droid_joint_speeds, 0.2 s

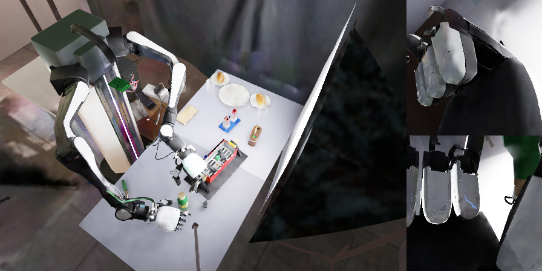R joints -58 -67 101 -11 44 4, 517 -286 45, -1 87 -50, -100 -1 1, 63, tips 31 113 74, 33 25 81, 22 74 4, 40 70 -7, 51 71 -24. L joints 13 -117 96 85 52 -53, 515 -215 130, 0 -86 -51, 100 0 0, 46, tips 34 -104 84, 35 -32 87, 20 -70 21, 33 -71 6, 48 -69 -7. Camera 799 -554 1161, -28 49 -83, 87 50 0

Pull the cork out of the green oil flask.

[0.01, -0.03, -0.08, 0.18, -0.01, -0.19, 0.29, 0.000, 0.000, 0.000, 0.000, 0.000, 0.000, 0.000, 0.000, 0.000, 0.000, 0.000, 0.000, 0.000, 0.000, 0.000, 0.03, -0.15, 0.19, 0.03, -0.04, -0.03, 0.48, 0.000, 0.000, 0.000, 0.000, 0.000, 0.000, 0.000, 0.000, 0.000, 0.000, 0.000, 0.000, 0.000, 0.000, 0.000]
